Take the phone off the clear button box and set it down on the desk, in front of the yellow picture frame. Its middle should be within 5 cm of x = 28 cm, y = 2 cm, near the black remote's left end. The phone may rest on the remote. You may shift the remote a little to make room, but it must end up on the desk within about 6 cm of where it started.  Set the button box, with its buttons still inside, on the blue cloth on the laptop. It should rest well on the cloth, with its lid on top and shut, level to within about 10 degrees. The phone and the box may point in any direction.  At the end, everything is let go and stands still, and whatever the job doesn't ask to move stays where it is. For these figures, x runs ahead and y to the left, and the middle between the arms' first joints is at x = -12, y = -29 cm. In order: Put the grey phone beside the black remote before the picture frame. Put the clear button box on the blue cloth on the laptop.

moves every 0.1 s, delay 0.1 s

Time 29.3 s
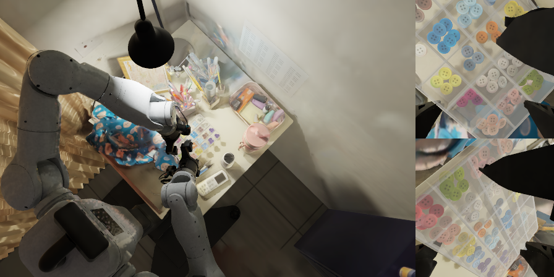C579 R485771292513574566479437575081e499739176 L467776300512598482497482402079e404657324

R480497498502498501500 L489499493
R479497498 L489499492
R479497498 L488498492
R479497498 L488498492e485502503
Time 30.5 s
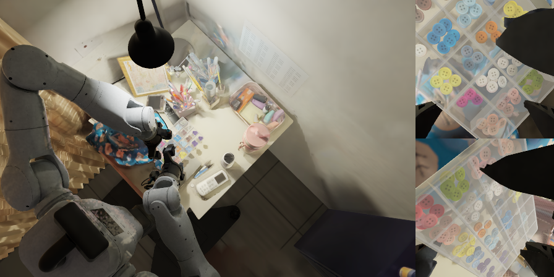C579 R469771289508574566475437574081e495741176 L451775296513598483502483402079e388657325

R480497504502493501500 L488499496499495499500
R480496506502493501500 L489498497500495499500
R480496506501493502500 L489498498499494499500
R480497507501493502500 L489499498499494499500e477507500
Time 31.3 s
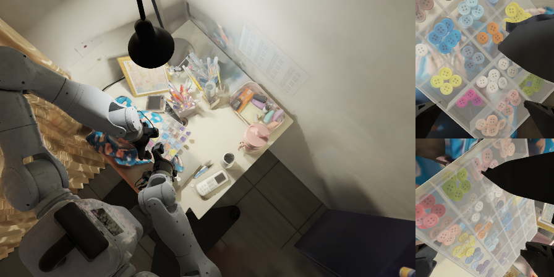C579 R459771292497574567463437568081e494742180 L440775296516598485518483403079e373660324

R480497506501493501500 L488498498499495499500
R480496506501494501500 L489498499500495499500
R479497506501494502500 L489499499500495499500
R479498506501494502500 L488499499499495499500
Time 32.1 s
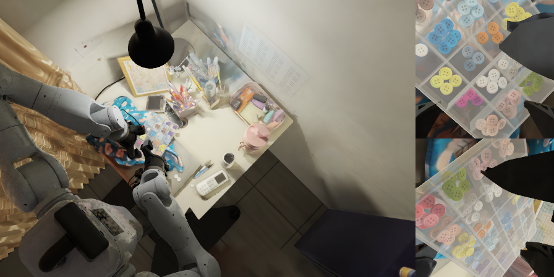C579 R448771296488574566455437563081e493743186 L428775297517598488530483406079e355664319

R479498506501495502500 L489500499499496499500e479507489
R479498506501495502500 L489500500499496499500e485498490
R479499505501495501500 L489501500499497499500
R480500505501495501500 L490502500500497499500
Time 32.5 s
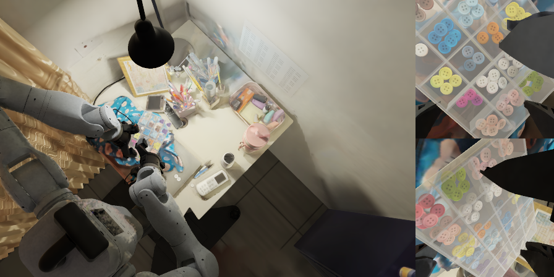C579 R443771298485574565452437561081e491744189 L423776298518598488535482408079e350664316

R484500503501496502500 L494501499
R488501502 L497503499
R489503502 L499504498
R489503502 L499505498
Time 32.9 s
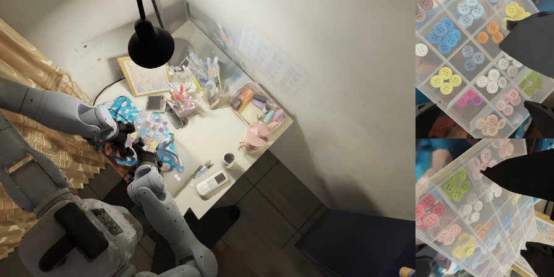C579 R440773299483574565450436559081e490744191 L421777299518598490536483408079e349662315

R489502501 L499504498
R490502501 L500504498
R490503501 L500504498
R490503501 L501505498
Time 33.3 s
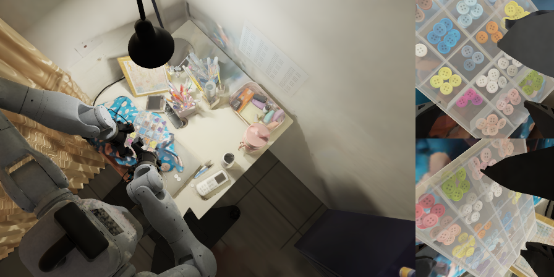C579 R439774299483574565450436559081e490744191 L420779300518598490536484408079e349662315

R491502500 L501504497
R491500500 L501502497
R491498500 L501501497
R491498500 L502501497
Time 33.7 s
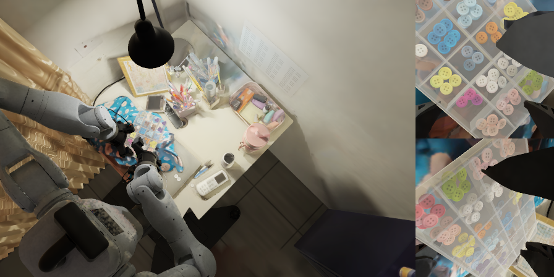C579 R439775299484574565450437559081e489745191 L420780300518598489536483408079e349663315

R491498500 L502501497
R491498500 L501501497
R491498500 L501501497
R491498500 L502501497
R491498500 L502501497
R491498500 L501501497
R491498500 L501500497e501498500
R491498500 L502500497
R491498500 L501501497
R491498500 L501501497
R491498500 L501501497
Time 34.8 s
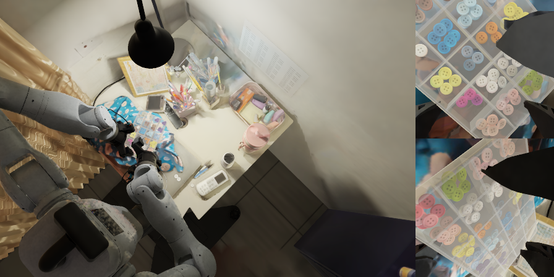C579 R439775299484574565450437559081e490744191 L420780300518598489536483408079e350662315

R494498498 L499500499
R497498496 L496500501
R500497493 L493498502
R504498492 L491497504
R508496494 L491494507
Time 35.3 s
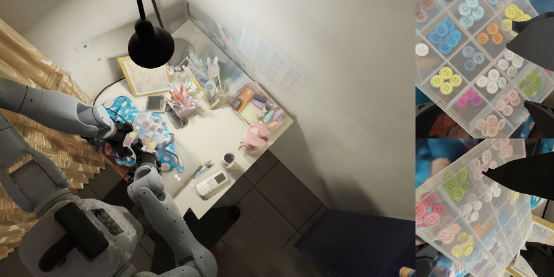C579 R439773298481572566451434557081e491744189 L418779299520597487536481409079e351658314

R510494495 L492491509
R509491497 L494490509
R510489498 L495490509
R509488500 L496490509
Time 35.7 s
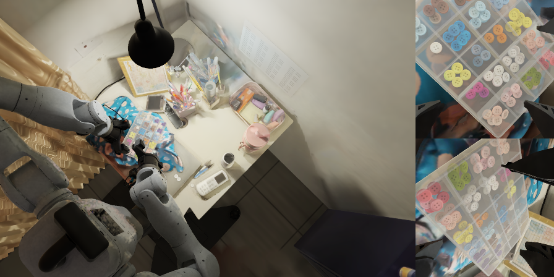C579 R441770297480573566451434558080e492743188 L417774302520597488536481409079e352651311

R509488501 L497489509e506482493
R508488502 L498489508e506483493
R507488503 L499489509
R505493502 L499494506
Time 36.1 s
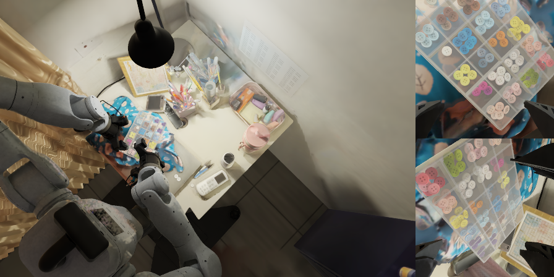C579 R444765297480573566451435558080e494742189 L417770304520597487536481409079e354645309

R503498501 L499499505
R502501499 L498501503
R502502499 L498501503
R502502499 L497501503
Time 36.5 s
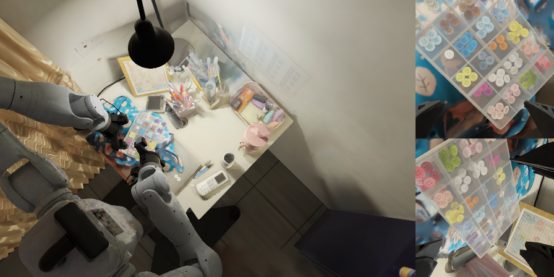C579 R444763298481573566451435558080e494742190 L417769304520597488536481409079e354644309

R502502499 L497501503
L498501502
L499500502
hold
hold
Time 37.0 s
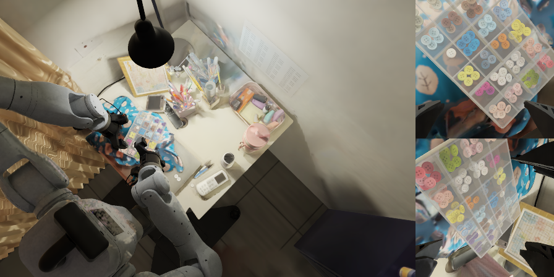C579 R444764297481573566451435558080e494742190 L417769305520597488536482409079e354644309

hold
hold
hold
hold
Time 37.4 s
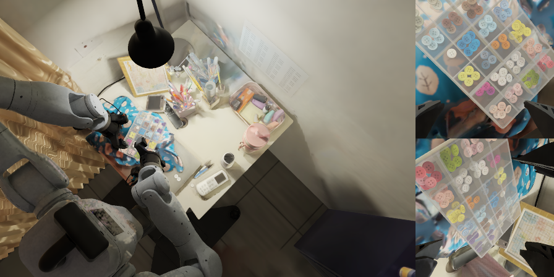C579 R445764297481573566451435558080e494742190 L417769305520597488536482409079e354644309

hold
hold
hold
hold
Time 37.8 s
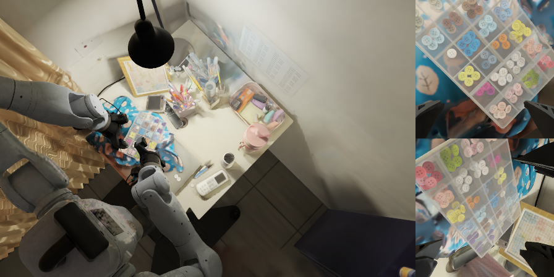C579 R445764297481573566451435558080e494742190 L417769305520597488536482409079e354644309

hold
hold
hold
hold
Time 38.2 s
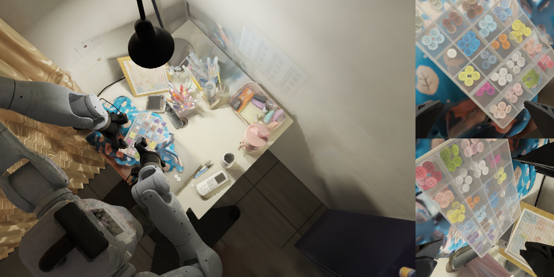C579 R445764297481573566451435558080e494742190 L417769305520597488536482409079e354644309

done
